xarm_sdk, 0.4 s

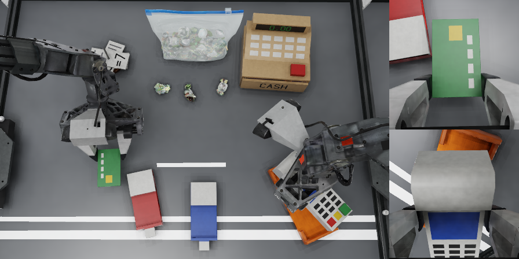R -47 -215 103, -8 -6 -99, 67 -74 -1, 55. L 14 165 55, -58 -2 -81, -5 100 1, 45. Camera -158 -16 826, 28 1 -96, 0 -100 -1
right.set_servo_cartesian([-47.4, -215.2, 102.8, -179.4, 5.9, 42.2])
right.set_gripper_position(721)
left.set_servo_cartesian([13.5, 165.0, 54.6, 179.0, -35.4, -176.3])
left.set_gripper_position(593)

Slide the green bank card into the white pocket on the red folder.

right.set_servo_cartesian([-47.7, -222.4, 75.9, -180.5, 7.6, 27.1])
right.set_gripper_position(188)
left.set_servo_cartesian([13.7, 164.7, 54.7, 179.1, -35.5, -176.2])
left.set_gripper_position(0)
